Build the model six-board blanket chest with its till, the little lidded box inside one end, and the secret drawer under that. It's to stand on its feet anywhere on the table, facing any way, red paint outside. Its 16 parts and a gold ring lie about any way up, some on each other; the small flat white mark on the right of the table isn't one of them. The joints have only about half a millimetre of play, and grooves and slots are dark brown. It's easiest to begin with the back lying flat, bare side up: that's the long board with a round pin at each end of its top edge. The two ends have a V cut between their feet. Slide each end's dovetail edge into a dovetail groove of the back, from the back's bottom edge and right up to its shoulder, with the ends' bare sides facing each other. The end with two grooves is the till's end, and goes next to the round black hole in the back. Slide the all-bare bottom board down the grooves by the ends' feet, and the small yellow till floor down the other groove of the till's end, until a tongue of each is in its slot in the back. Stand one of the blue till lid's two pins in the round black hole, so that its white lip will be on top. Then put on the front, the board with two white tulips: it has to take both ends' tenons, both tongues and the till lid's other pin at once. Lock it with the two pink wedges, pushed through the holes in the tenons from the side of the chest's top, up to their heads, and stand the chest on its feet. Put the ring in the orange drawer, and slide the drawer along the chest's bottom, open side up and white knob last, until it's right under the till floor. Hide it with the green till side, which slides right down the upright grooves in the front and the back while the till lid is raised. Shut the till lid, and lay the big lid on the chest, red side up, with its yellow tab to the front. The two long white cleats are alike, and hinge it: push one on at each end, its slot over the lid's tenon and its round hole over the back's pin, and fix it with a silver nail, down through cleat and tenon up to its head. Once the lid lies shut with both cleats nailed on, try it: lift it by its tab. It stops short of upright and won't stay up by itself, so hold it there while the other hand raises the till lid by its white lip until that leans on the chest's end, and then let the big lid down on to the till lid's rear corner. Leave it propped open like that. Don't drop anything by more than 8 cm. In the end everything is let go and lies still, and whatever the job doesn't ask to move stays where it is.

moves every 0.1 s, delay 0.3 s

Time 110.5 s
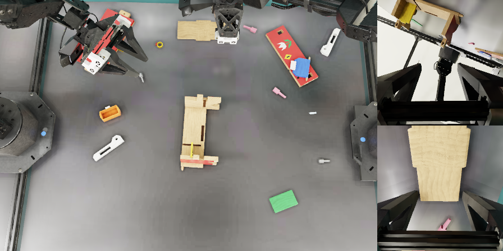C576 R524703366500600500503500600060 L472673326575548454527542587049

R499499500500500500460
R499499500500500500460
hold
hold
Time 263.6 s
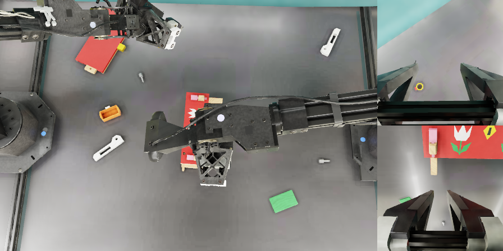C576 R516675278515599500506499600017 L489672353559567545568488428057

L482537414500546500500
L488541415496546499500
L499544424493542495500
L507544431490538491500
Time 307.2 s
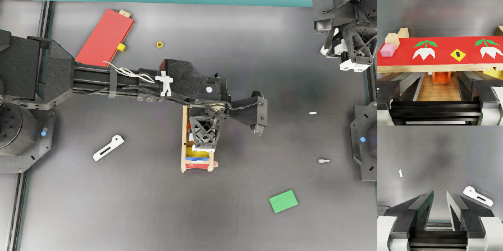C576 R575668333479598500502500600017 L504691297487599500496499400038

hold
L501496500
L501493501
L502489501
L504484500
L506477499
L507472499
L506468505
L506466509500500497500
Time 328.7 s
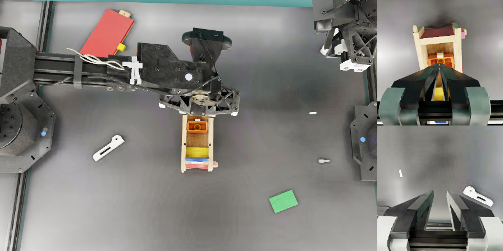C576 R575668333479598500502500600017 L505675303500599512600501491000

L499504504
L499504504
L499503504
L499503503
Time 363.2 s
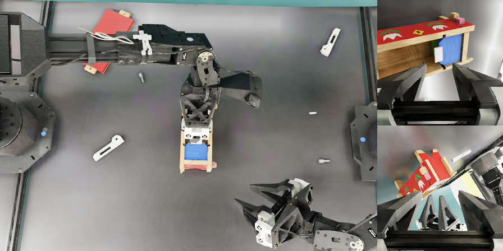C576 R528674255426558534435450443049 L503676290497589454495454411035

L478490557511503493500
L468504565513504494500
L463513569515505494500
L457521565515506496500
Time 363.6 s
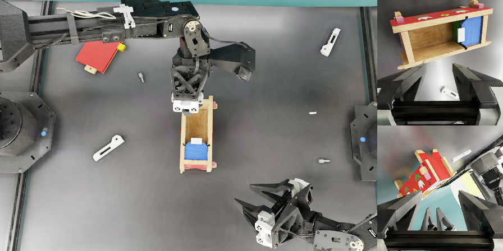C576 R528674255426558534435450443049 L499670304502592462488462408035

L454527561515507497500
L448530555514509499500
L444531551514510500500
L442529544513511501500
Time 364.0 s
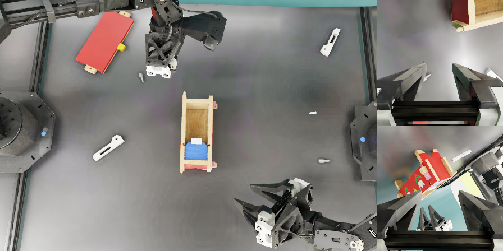C576 R528674255426558534435450443049 L487677328506597477478479405035

L442526538512511502500
L450523527509510503500
L456521520507509503500
L472520510505506502500
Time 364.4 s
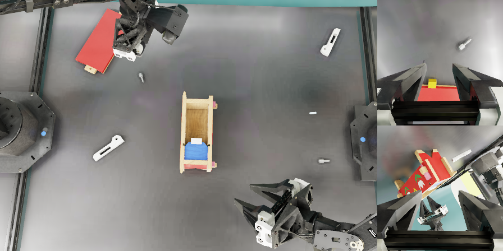C576 R528674255426558534435450443049 L469688346504600491464493407035

L485518504503502501500
L493512498
L495508496
L495506496
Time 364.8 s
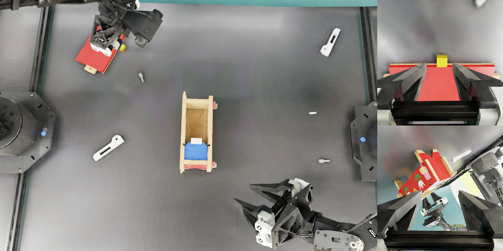C576 R528674255426558534435450443049 L457695354502600499456500410035

L495506496
L495505496
L496505497
L499503498
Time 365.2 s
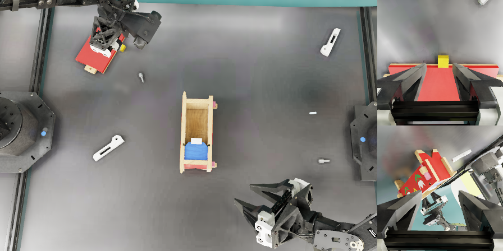C576 R528674255426558534435450443049 L456696354503600500456502410035

hold
hold
hold
hold
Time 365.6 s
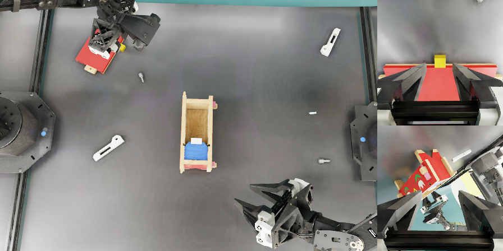C576 R528674255426558534435450443049 L455697354502600500455500411035

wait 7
L501502500
L501505499
L501506500
L501506500
L501507500
L500507499
L500507500
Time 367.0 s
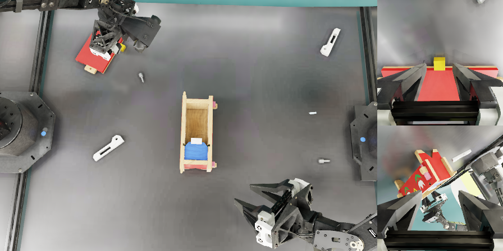C576 R528674255426558534435450443049 L455699353501600500455500411035

L500508500
L500506500
L500503500
hold
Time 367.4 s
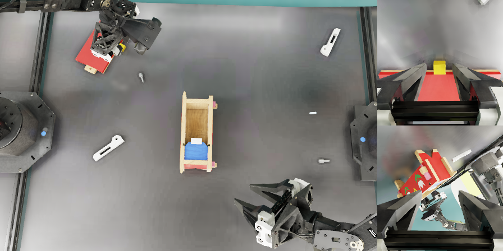C576 R528674255426558534435450443049 L455702353501600500455500411035

hold
hold
L500500500500501499465
L499501499500501500465
L500500500500501500479
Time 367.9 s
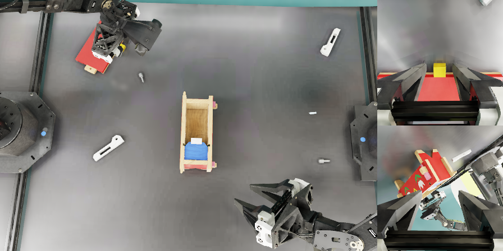C576 R528674255426558534435450443049 L455703353501600500455500410035

L500500500500500500485
L500500500500500500485
L500500500500500500485
hold
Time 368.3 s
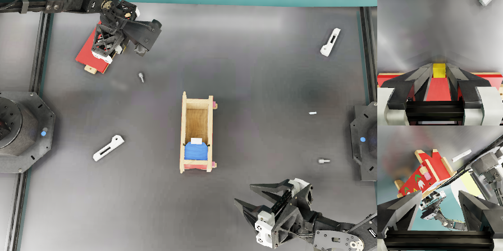C576 R528674255426558534435450443049 L455703353502600500455500411016

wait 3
L500490500
L500481500
L500476501
L504473504
L505479505502500497490
L505485505502500497490
L505489505502500498490
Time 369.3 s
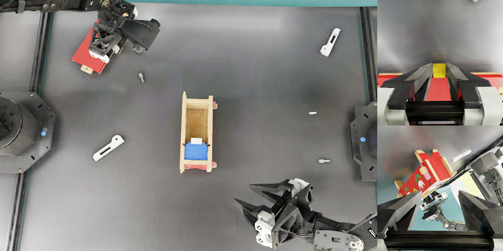C576 R528674255426558534435450443049 L454700352499600497455497411016

L505490506502500497490
L505490505502500497490
L505490506503500498490
L504492505502500498490
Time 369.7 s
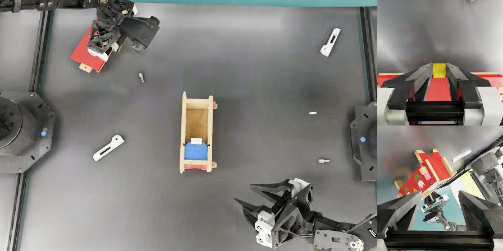C576 R528674255426558534435450443049 L454698352499600497455497411016

L501495503
L501498501
hold
hold
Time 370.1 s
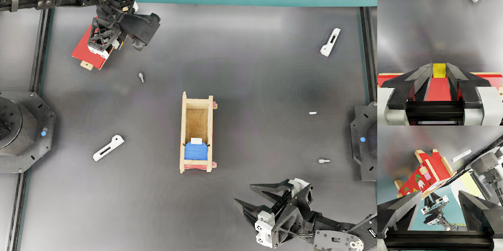C576 R528674255426558534435450443049 L455696353501600499455499411016

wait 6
L511494495500498500490
L523488490500497500490
L540477479500496500490
L551471469500495501490
L554468460499495501490
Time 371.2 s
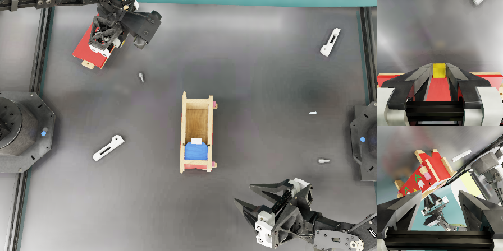C576 R528674255426558534435450443049 L457694353502600499456500410016

L553467455499495501490
L548468451499494502490
L545469448499494502490
L544473445500493502490
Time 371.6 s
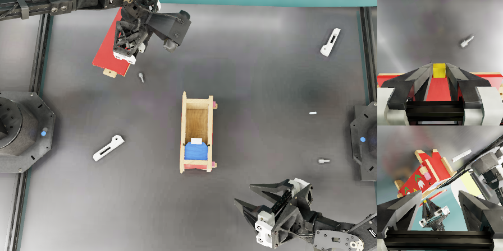C576 R528674255426558534435450443049 L472684344502600500463501407016

L544477443500492502490
L548485444500491501490
L551493443500490501490
L551505445500489502490
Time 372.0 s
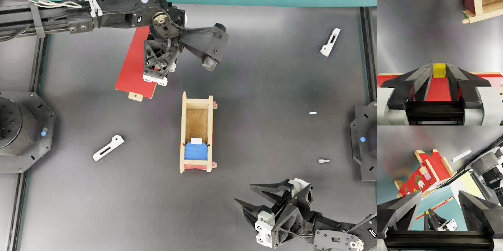C576 R528674255426558534435450443049 L490670324502600499473500404016

L550512445500489502490
L540517451500491501490
L532518457501493500490
L519518474501496500490
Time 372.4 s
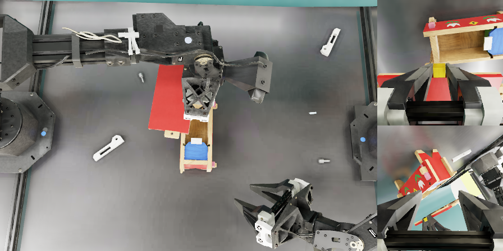C576 R528674255426558534435450443049 L505667307501600499486499401016

L510519488
L504513498
L503508502
L501505502
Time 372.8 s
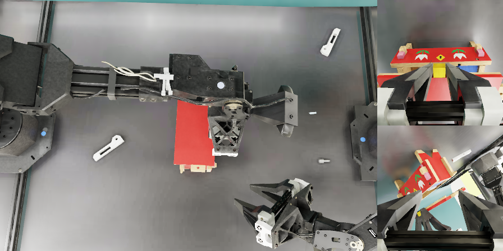C576 R528674255426558534435450443049 L517674291500600499495499400016

L499505501
L500504502
L500504501
L500504500
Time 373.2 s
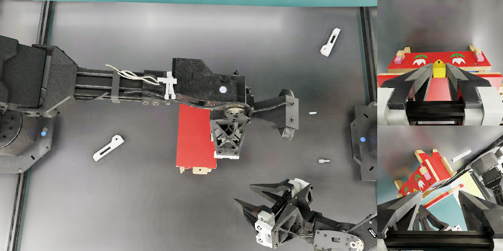C576 R528674255426558534435450443049 L518675291500600500495500400016

L500502501
hold
hold
L499504499
L499507500
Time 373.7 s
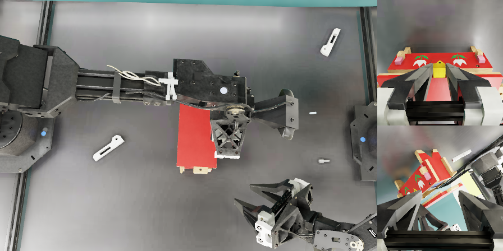C576 R528674255426558534435450443049 L518676291500600500495500400016

L499506500
L499506500
L499508500500499501490
L499506500
L499507500
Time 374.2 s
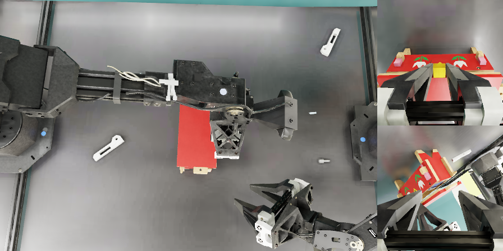C576 R528674255426558534435450443049 L518677291500600500496500400016

L499507500
L499506500
L499503500
L499502500
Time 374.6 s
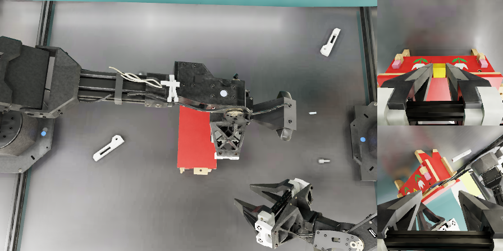C576 R528674255426558534435450443049 L518679291500600500496500400016

hold
L499502500
hold
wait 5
L500501500
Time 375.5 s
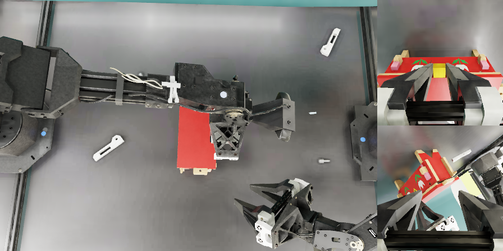C576 R528674255426558534435450443049 L518681291500600500496500400016

L499501500
L500503500499500501490
L500503500
L500503501
L501503501
L501503501
hold
